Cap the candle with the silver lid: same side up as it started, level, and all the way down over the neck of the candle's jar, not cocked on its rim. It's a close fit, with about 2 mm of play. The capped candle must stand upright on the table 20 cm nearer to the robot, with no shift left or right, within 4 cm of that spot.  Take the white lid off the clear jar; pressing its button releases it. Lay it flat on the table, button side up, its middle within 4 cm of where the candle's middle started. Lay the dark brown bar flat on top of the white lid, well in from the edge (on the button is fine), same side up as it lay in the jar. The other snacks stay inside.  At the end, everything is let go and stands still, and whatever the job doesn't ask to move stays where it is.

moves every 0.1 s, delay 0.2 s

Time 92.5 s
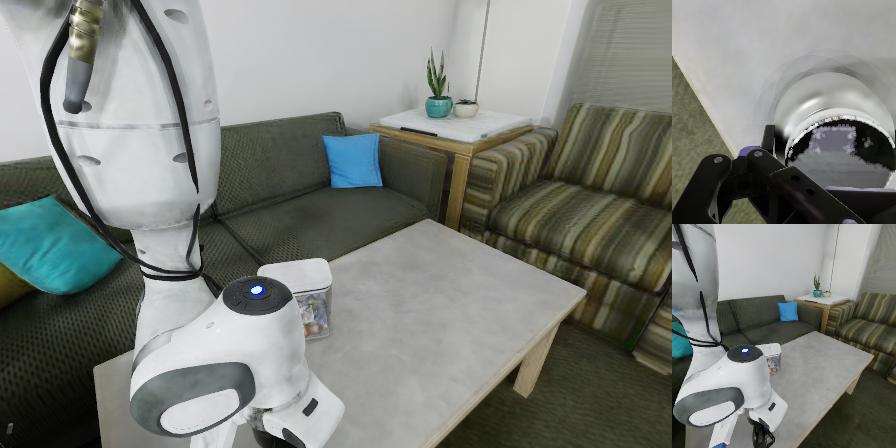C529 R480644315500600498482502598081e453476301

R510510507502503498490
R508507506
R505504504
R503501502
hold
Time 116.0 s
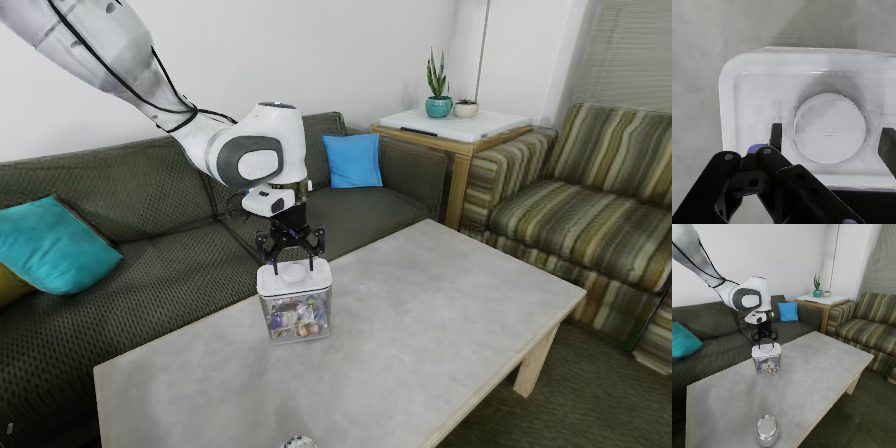C529 R475612398499600500598501518072e413476327

R501501502
R502499501
R502499500
hold
hold
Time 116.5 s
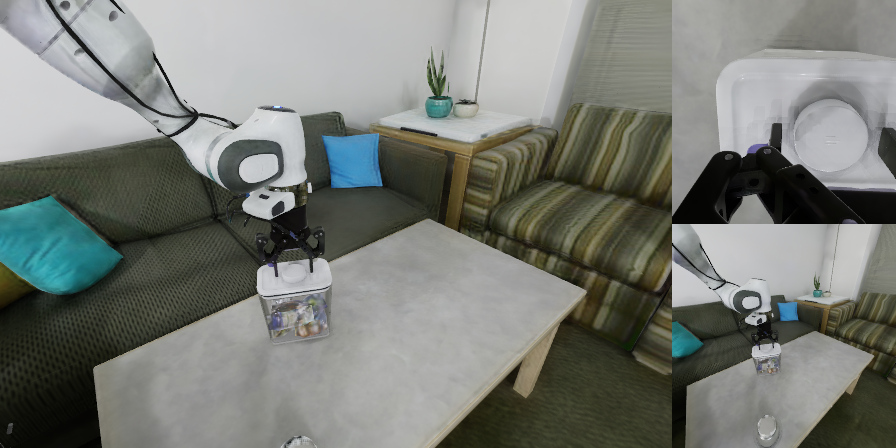C529 R475613399499600500598501518072e413478327

R498500500
R498500500
R498499500
hold
hold
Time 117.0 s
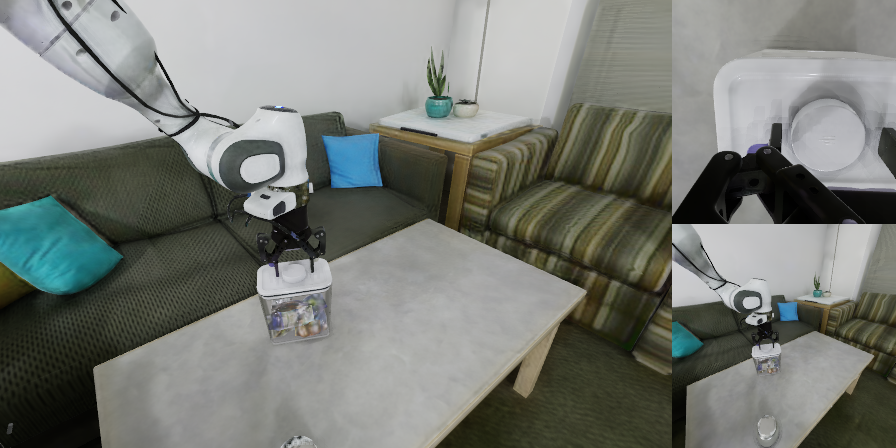C529 R476613399499600501598501518072e413478327

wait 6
R499499499500500500463
R499499499500500500463
R499499499500500500466
R499499499500500500476
R500499499500500500484
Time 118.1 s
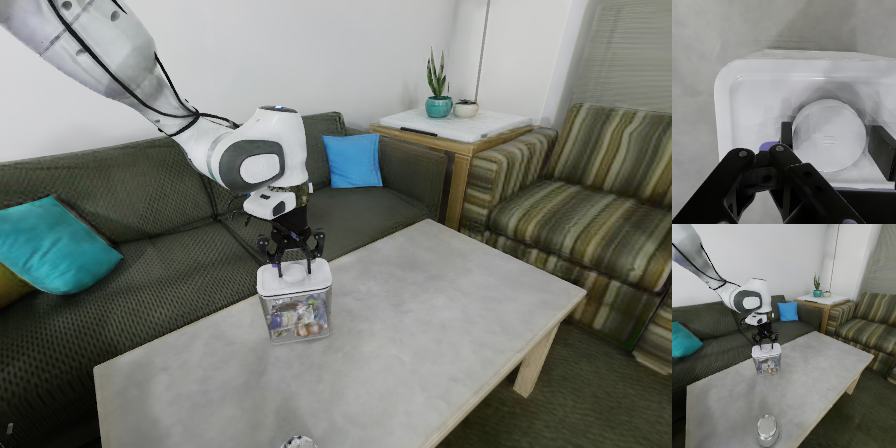C529 R476613399499600500598501518056e413477327

R500499499500500500484
R500499499500500500484
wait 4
R500490499
R500482499
R501464498
R502449497
R511452486
R519461474
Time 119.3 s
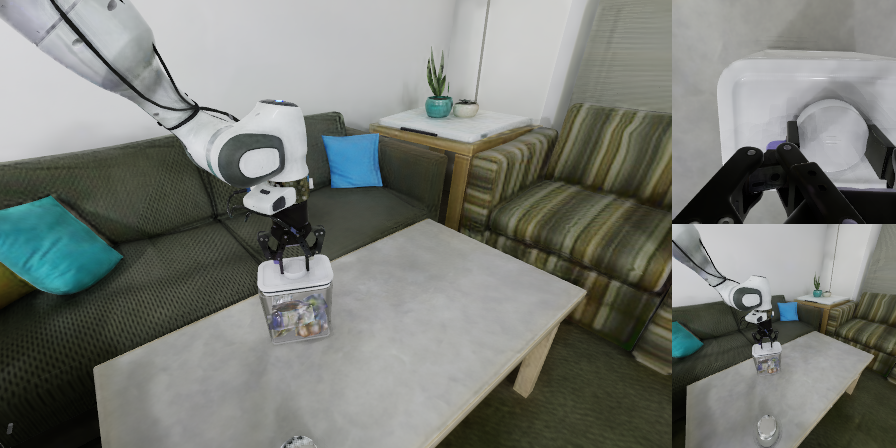C529 R476609400499600501598501518051e413474327

R525474464
R530491459
R532501459
R534507462
R528507474
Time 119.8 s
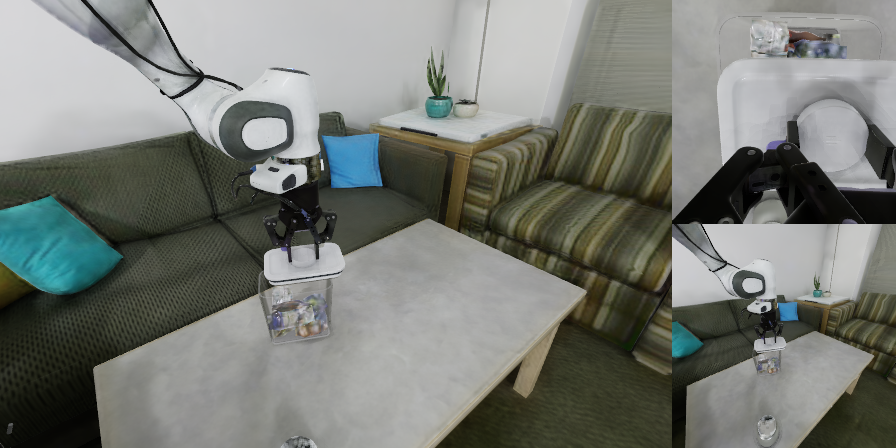C529 R483598391498600500598502518051e414463325

R528507478
R528508479503500499490
R531510477503500499490
R527509482503500499490
R529513482504501499490
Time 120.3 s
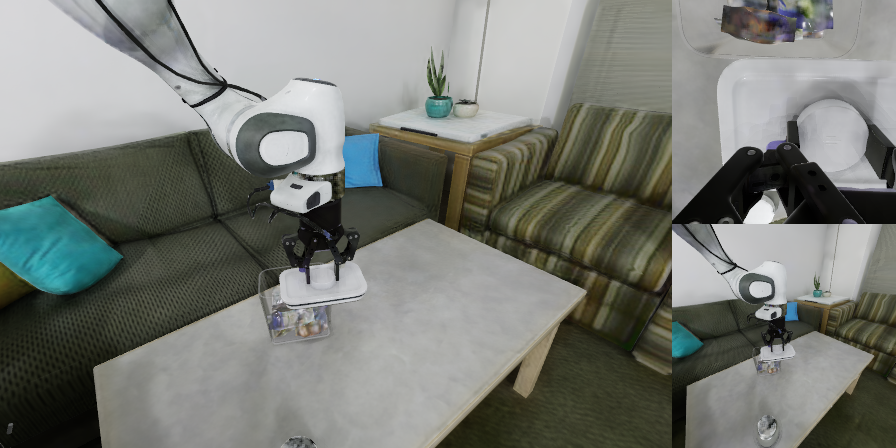C529 R493601377498600498598502519051e420462323

R530518482504501499490
R533523480504501498490
R528521485503500498490
R528527486503500498490
R528532489503500498490
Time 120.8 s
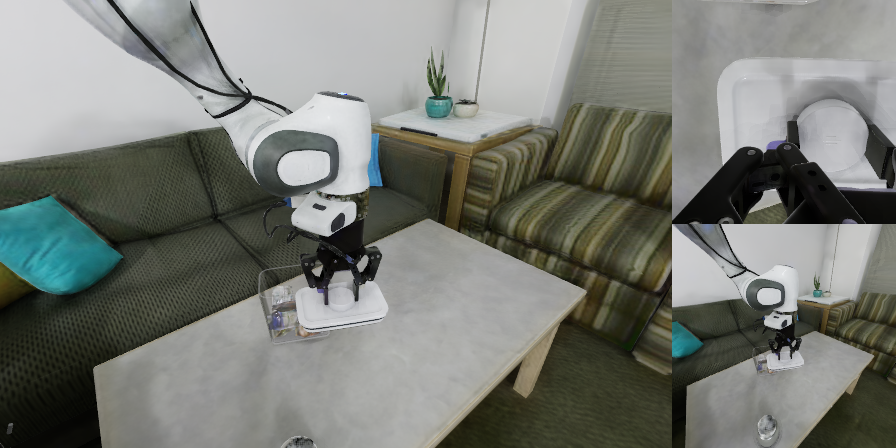C529 R502605366497600498598503519051e427464321

R531538490503501498490
R528534494504501498490
R527539497504501498490
R525544499504500498490
R525549500504500498490
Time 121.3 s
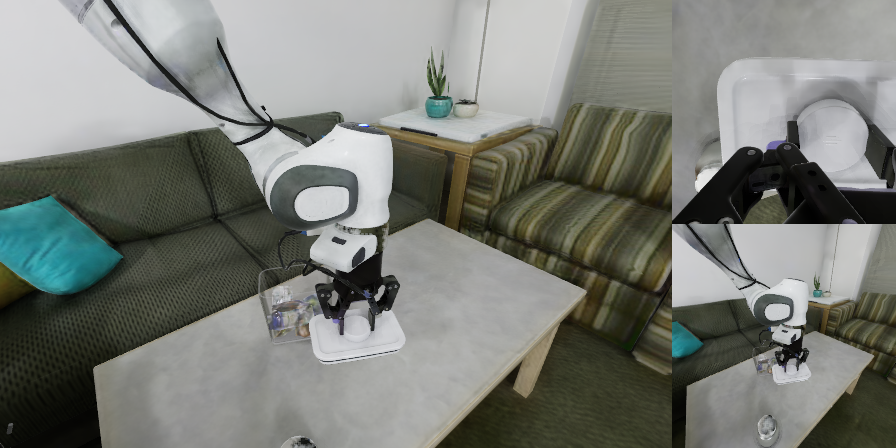C529 R508614357497600497598503518051e432470318

R522542503504500497490
R520546504504500497490
R518545506504500497490
R516544507504500498490
R515536508503501498490
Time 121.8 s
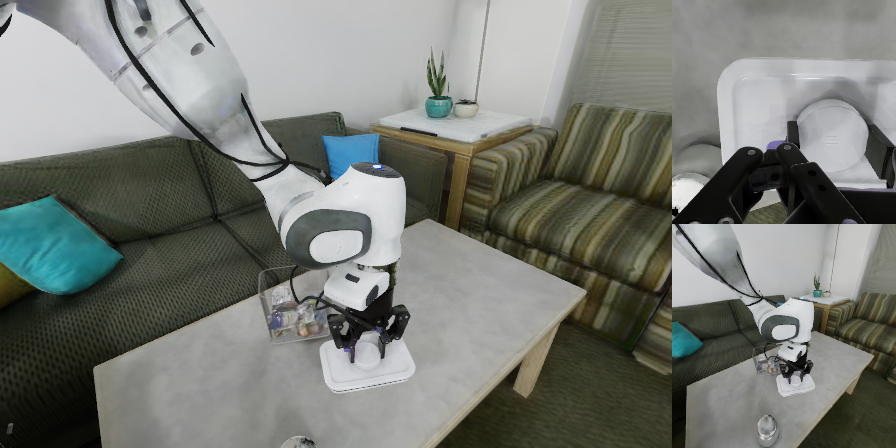C529 R512627353497600498598503519051e437482315

R514533508503501498490
R513529508503501498490
R511527508503502498490e509534484
R509524507503502499490e509531484
R509522506502502499490
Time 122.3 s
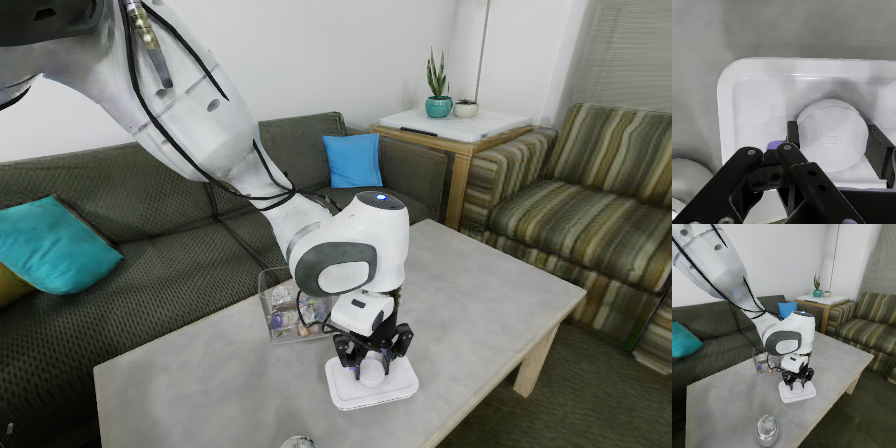C529 R514637353498600498598503520051e439492312

R510517506502502498490
R509516505502502498490
R507517505501502498490
R507518504
R507517504
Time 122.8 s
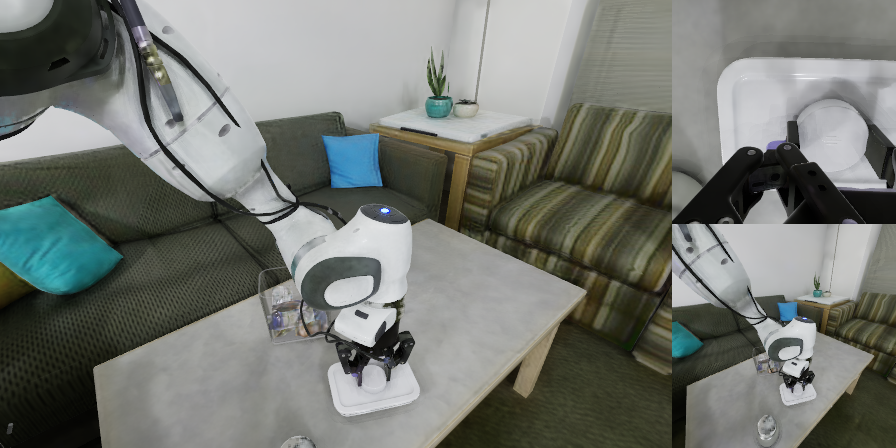C529 R515641353497600500598503520051e441497310

R506515503
R505512503e505516489
R505509503e505513490
R505508504
R506507503
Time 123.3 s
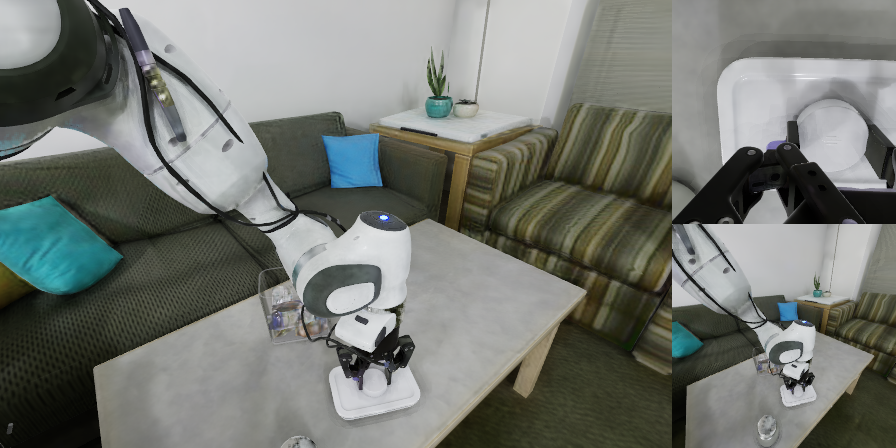C529 R516644353498600499598502520051e441501308

R505507503
R504507503
R503505503
R502503503
R501501502
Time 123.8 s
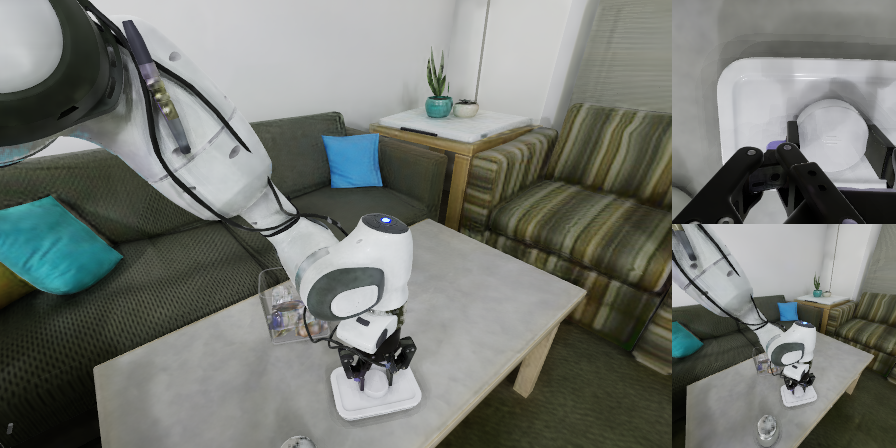C529 R517645353498600500598502518051e442502307

hold
hold
hold
hold
R499500499500500500534
R499500499500500500534
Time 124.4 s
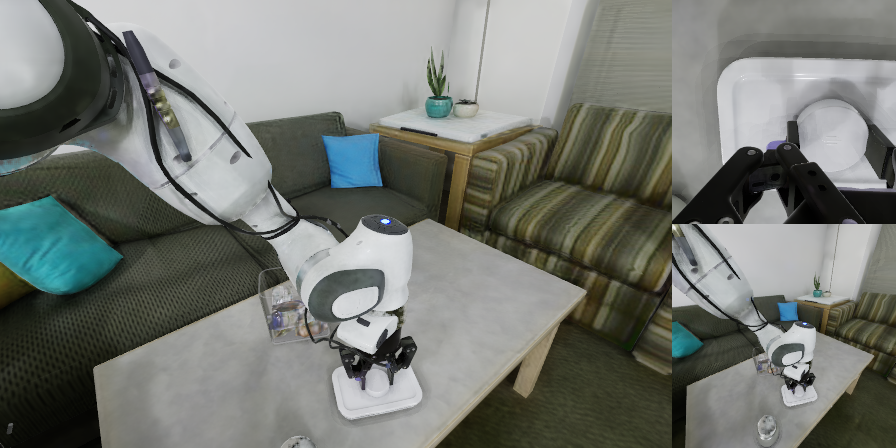C529 R517646354499600500598501518051e442504306

R499500499500500500534
R499500498500500500524
R499500498500500500516
R499500498500500500507
R499500498
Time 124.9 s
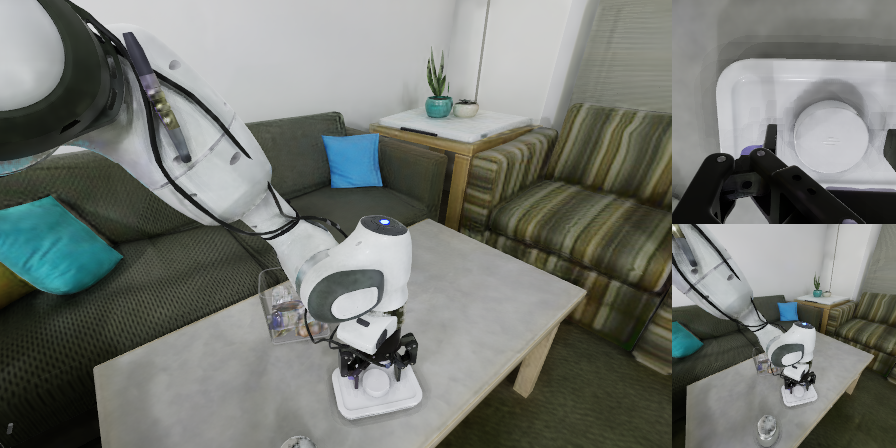C529 R517646354499600501598500518082e442504306

R499499498
hold
hold
hold
R499498501
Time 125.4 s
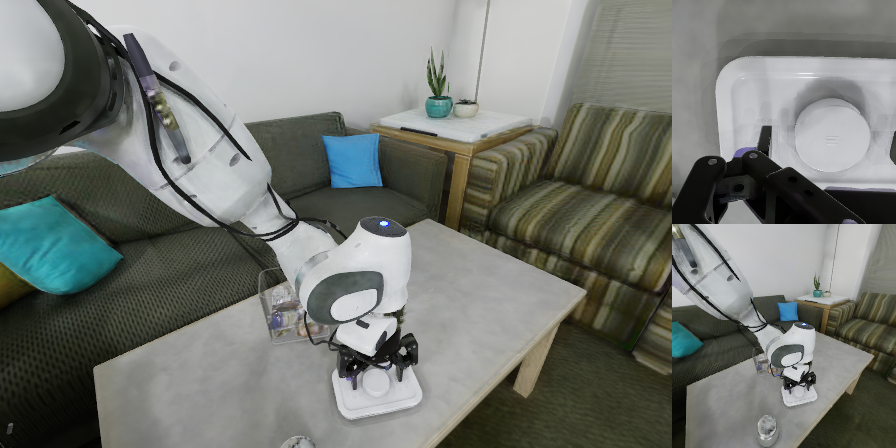C529 R517646354500600500598500518085e442503306

R499498501
R499483501
R499468501
R496445502500500502500
R492427503499500503500
R482418509499500505500
R471416513499501506500
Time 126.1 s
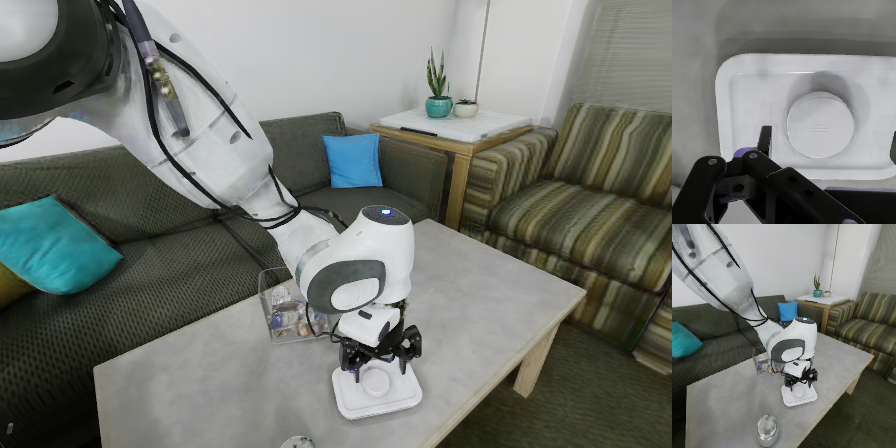C529 R519639355501600501598499518085e442496308

R461431516498501507500
R456448517497501507500
R456462518497502506500
R467477511497503504500
R470485513497504504500
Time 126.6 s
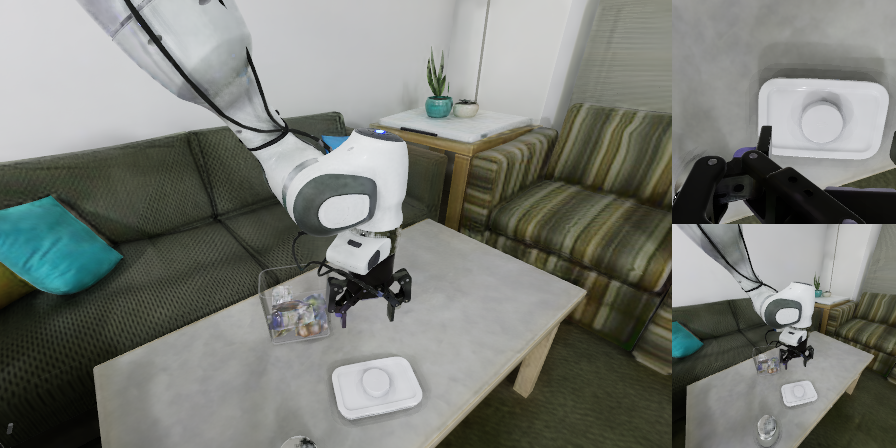C529 R511614364496600502598504519085e439473314

R471489516498504504500
R469489522498504504500
R475490520498504503500
R473491523498504503500
R471492526498504503500
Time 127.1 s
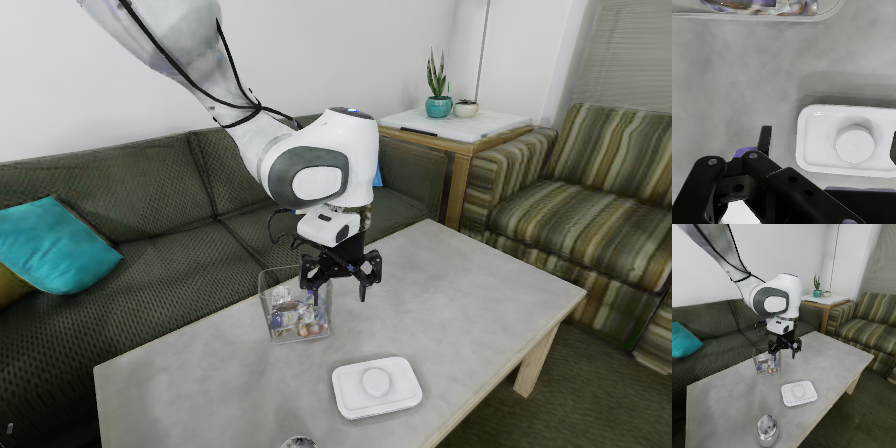C529 R498610372492600500598508519085e433467318

R469493529498504504500
R476494525499504503500
R476497528499504503500
R478500527499504503500
R479502527499504504500
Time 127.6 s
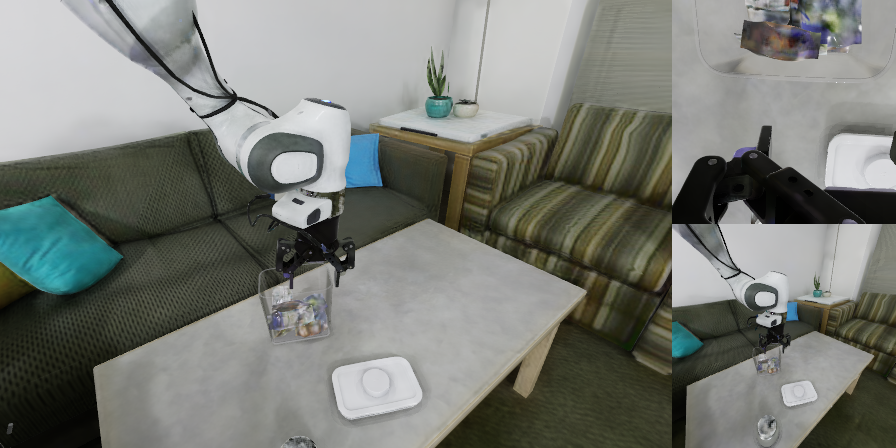C529 R486608381489599499598511517085e427466321

R485503523499503503500
R490507521499503502500
R493510518499503502500
R495513516499503502500
R496513515499503502500
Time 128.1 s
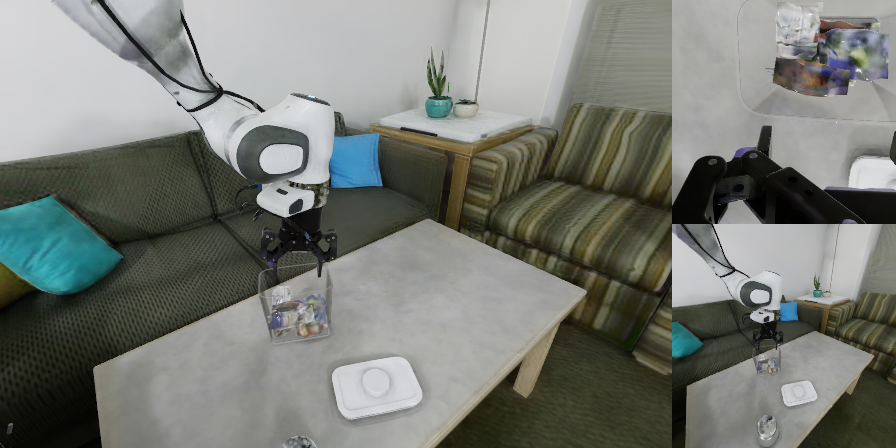C529 R478607388485599499598515516085e425466322

R497512515499503501500
R499510513499503501500
R500509512499503501500
R500510511
R500511511
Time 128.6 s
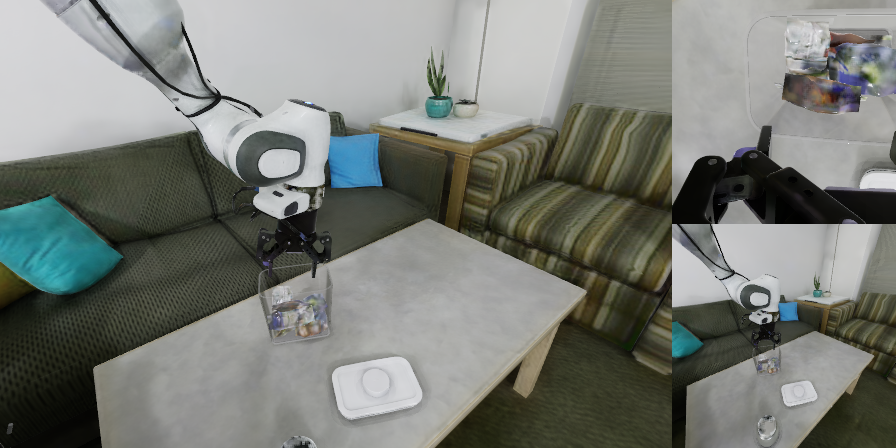C529 R475610391483599499597517515085e424470323

R500511511
R501510510
R502508508
R503506507
R503505506
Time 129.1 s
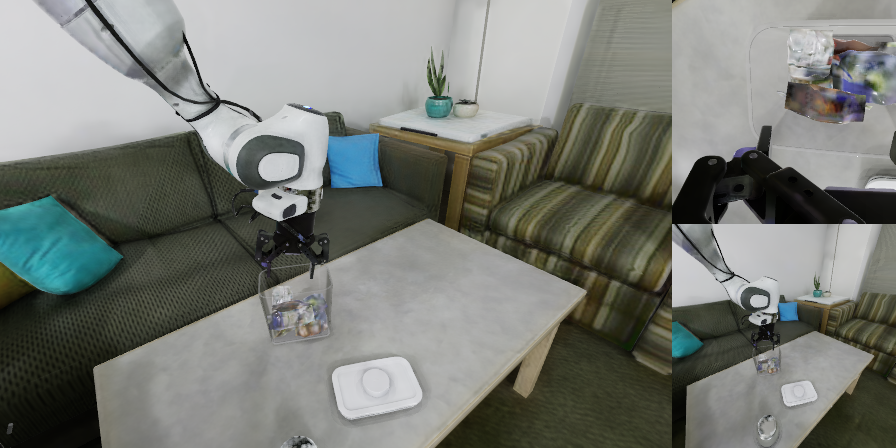C529 R474611392483598499597517515085e424472323

R503504506
R503504506
R504503507
R505502507
R505500506
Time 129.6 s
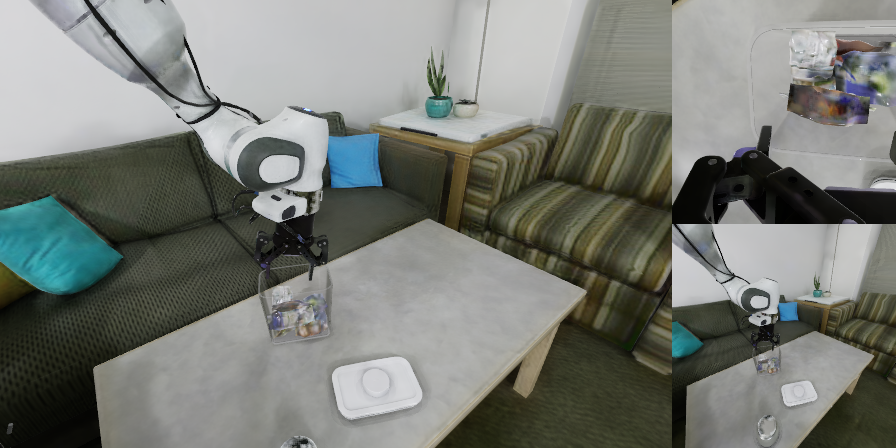C529 R473613393482598498597518513085e424473323

R504499504
R501498502
hold
R499499499
R499499498
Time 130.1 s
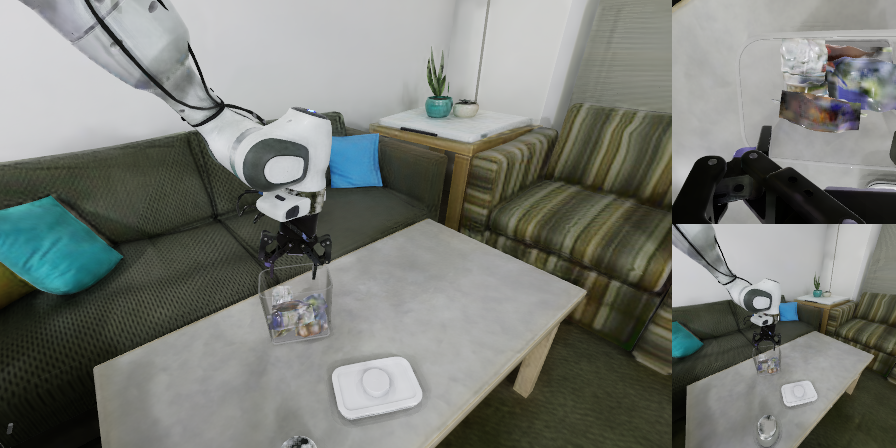C529 R475613395482598499598518513085e424476323

R499499498
R500499497
R500499497
R499499498
R499499498
R499499498
R499499498
R499499499
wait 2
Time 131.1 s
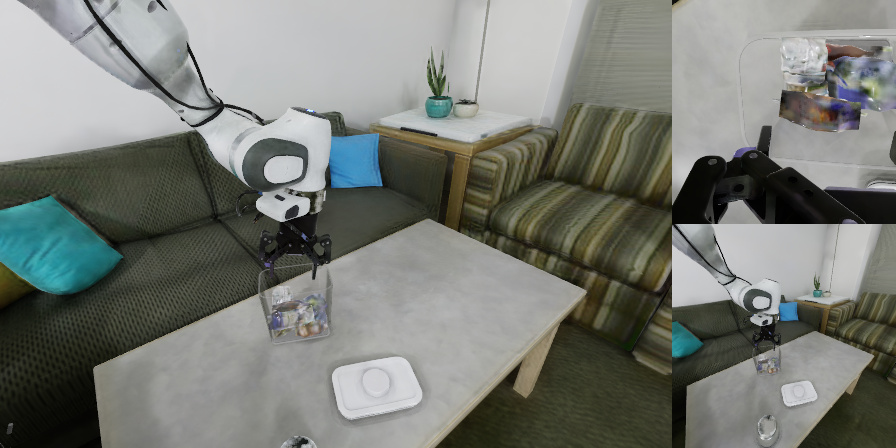C529 R475613394483598498598517513085e424476323

R499498500
R498508501
R497519501
R496529502500499501500
R496538504
R498541507
R501540509
R503532510
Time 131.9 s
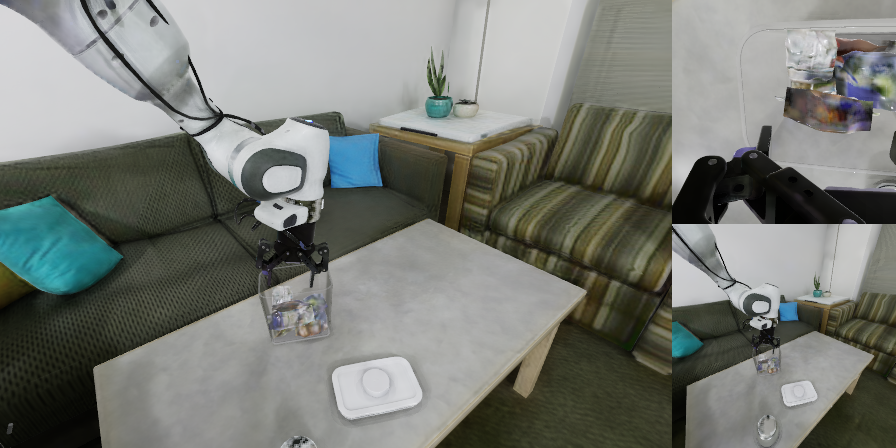C529 R473618392482598497597518513085e424480323

R504527511
R505523510
R505520510
R503518508
R502517506
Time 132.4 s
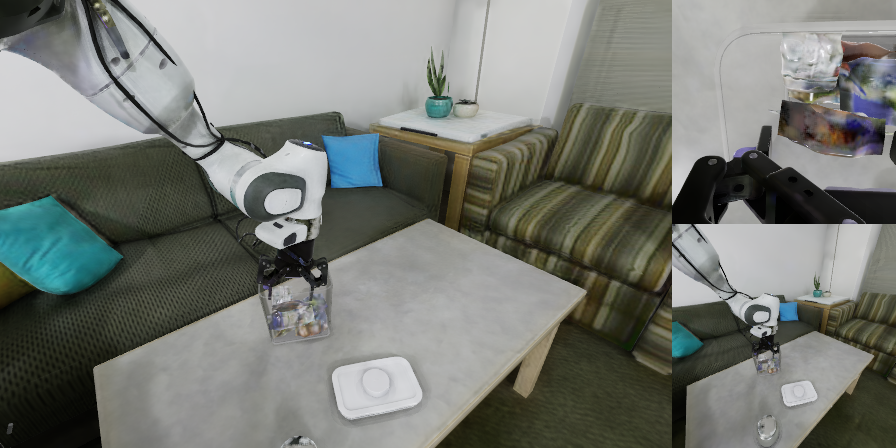C529 R472627393482598496597518514085e424489322

R501514506
R501514505
R500514505
R500513505
R501511505
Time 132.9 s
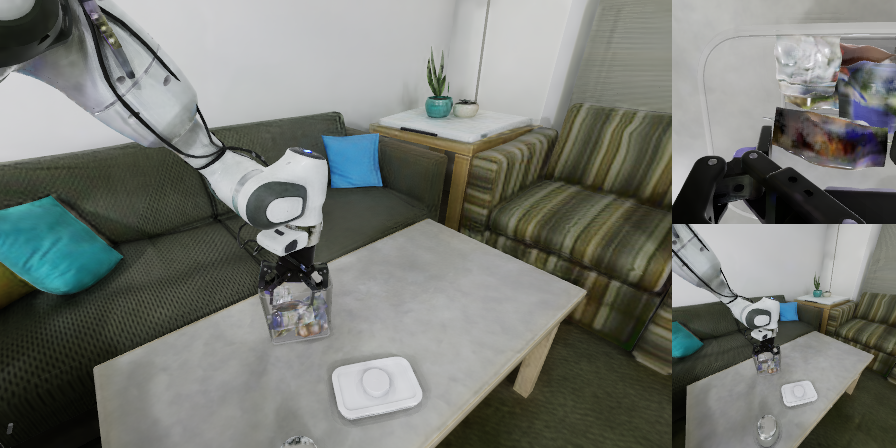C529 R472631393483598497597518514085e425493321

R501509505
R502507505
R501506505
R501506505
R502505505
